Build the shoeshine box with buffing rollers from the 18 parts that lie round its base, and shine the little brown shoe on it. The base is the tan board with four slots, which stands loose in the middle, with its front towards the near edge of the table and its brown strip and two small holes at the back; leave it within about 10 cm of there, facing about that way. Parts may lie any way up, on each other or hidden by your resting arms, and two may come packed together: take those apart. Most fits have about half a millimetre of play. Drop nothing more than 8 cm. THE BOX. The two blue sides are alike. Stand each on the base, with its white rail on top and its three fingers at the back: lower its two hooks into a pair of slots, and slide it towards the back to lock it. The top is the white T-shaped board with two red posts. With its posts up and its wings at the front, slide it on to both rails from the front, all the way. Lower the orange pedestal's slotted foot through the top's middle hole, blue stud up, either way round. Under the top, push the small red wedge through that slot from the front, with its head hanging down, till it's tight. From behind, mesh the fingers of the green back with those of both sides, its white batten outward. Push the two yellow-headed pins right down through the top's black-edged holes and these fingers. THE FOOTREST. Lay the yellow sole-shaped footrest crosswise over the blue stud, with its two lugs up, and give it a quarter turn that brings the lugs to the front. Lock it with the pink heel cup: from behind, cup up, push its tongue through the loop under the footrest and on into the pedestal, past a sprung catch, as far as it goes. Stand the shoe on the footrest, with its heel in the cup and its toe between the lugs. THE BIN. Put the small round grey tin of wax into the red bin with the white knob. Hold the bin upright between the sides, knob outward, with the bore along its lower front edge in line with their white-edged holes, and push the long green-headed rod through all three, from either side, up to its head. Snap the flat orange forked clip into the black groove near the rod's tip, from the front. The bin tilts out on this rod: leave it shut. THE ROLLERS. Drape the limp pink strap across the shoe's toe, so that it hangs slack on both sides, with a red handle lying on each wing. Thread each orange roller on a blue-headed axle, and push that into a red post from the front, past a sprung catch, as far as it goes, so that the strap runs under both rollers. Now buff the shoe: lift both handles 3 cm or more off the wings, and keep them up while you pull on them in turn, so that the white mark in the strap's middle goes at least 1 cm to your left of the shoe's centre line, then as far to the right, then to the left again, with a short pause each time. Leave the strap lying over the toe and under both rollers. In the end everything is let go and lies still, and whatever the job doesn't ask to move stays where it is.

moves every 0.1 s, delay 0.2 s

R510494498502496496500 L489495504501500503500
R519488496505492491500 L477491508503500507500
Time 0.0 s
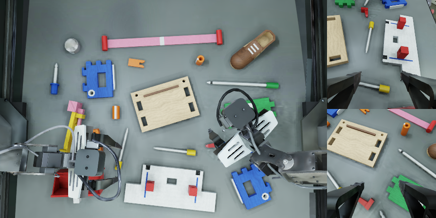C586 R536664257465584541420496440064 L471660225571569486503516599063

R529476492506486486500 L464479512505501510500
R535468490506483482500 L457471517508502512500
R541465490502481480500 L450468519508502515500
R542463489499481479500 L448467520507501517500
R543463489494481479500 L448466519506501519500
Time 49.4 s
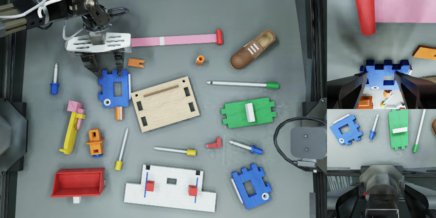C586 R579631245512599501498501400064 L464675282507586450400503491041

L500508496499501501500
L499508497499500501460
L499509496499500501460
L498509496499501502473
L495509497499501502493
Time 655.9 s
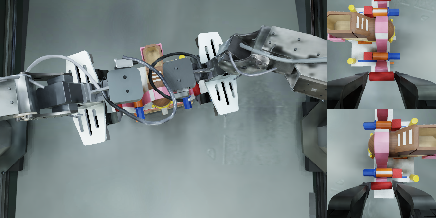C586 R512642273466594491520497402038 L475633260536593507478501598039

R506478505 L504522499
R505478505 L504521499
R505480505 L503520500
R504482505 L503518500
R503485504 L502514499
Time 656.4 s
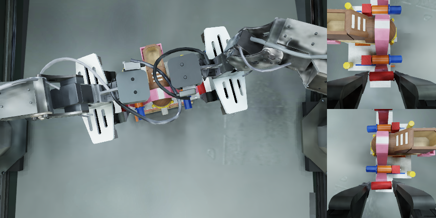C586 R515636273466594490520497402038 L478639261536593507478501598039

R502487504 L500512499
R501490504 L499510499
R501492504 L498509498
R501495503 L500504500500500501490
R500497502500500501490 L500501501500499500490
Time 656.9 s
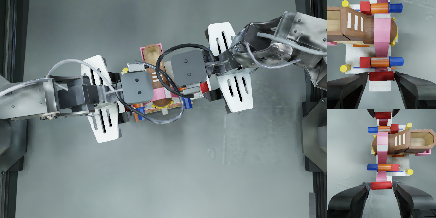C586 R516633273466594490520497402038 L478641261536593507478501598039

R499497502
R500497502
R500497502
R500497502
R500497502
R500497502
R500497502
R500497503
R500497503
R500497502
R500497502
R500497502
R499497502
R500497502
R500497502
R500497502
R499497502
R500497502
R500497502
R499497502
R500497502
R500497502
R499497502
R499497502
R500497502
R500497502
R499497502
R500497504501501502490 L500496499
R499498505501502502490 L501492499
R498504503 L499489498
R497511499500501500490 L499484497500501498490
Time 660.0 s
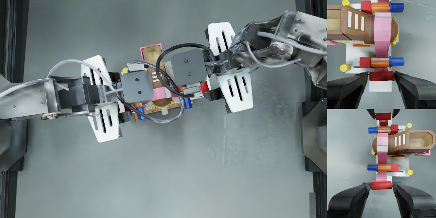C586 R515633274466593490520497402038 L478642261535593507477501597039

R496517498 L499478497
R496520498 L498475498500500497490
R496520497 L498475498
R496518496 L498475498
R498514496 L499478499
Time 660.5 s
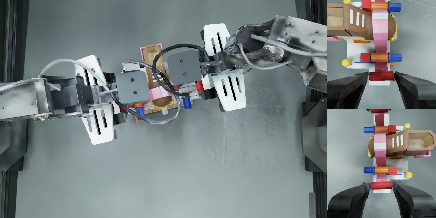C586 R513637275464593492519498402038 L476638260534594506477502597039

R498511497 L500482499
R501508498 L502486499
R501506498 L502488500501501497490
R501503498 L502492501
R500501499500500500490 L502493502501500498490
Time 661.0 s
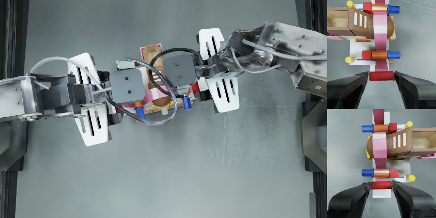C586 R512640274464593492518498402038 L475634260534594506477502597039

R501501499 L502494501
L501495501
R501501499 L501494501
R501501499 L501493501
R501501499 L501494501
R501501499 L501495501
R501501499 L502494501
L501494501
L501494501
L501494501
L502494501
L501494501
L501494501
L502494501
L501494501
L501495500
L501494501
L501494501
L502494501
L501494501
L501494501
L501494500
L501494501
L501494501
L501494501
L502494500
L501494500
R502500500 L503494501
R505501500 L504494502501501498490
R504495501 L503501502
R503490503 L503508502501501500490
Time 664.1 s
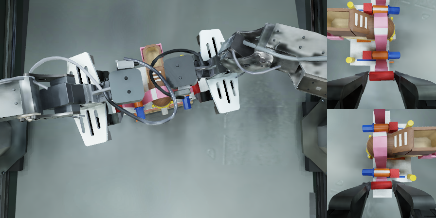C586 R512641274465593491518498402038 L475634260535594506477502597039

R505492503 L502514501
R506494504 L500518501
R507501506 L498518500
R508509506 L495517500501500499490
R507518506500501499490 L493518499
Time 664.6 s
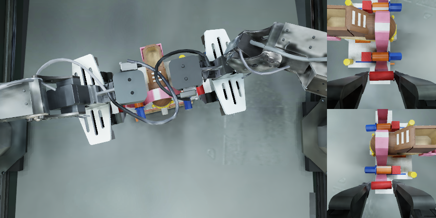C586 R515639273465593491519498402038 L476638260535593507477502597039

R506524505 L493519499
R504525504 L495518499
R502524504 L497517499500500500490
R502521503 L498515500
R501518503 L499514500
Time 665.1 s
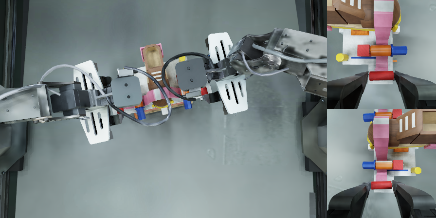C586 R517646274465593491519498402038 L473647260535593507478501597039

R502515503 L499511500
R501512503 L500508500
R501509503 L500505500
R501507503 L500503500
R500504502 L500500500
